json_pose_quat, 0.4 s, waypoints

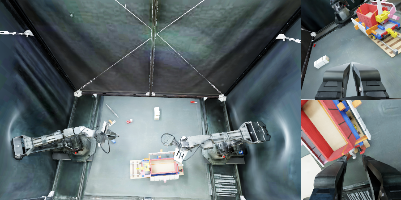R -64 -167 187, -12 17 -98, 88 -43 -18, 25. L 41 201 178, -2 -89 -46, -86 24 -44, 0. Camera -229 15 1235, 45 -1 -89, 2 -100 2
{"right": {"position": [-0.064, -0.167, 0.187], "rotation": [0.104, -0.846, -0.523, 0.004], "gripper": 0.025}, "left": {"position": [0.041, 0.201, 0.178], "rotation": [0.268, 0.421, -0.742, 0.448], "gripper": 0.000}}

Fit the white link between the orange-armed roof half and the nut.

{"right": {"position": [-0.038, -0.129, 0.191], "rotation": [0.059, -0.931, -0.341, 0.116], "gripper": 0.029}, "left": {"position": [0.161, 0.272, 0.125], "rotation": [0.207, 0.465, -0.790, 0.341]}}
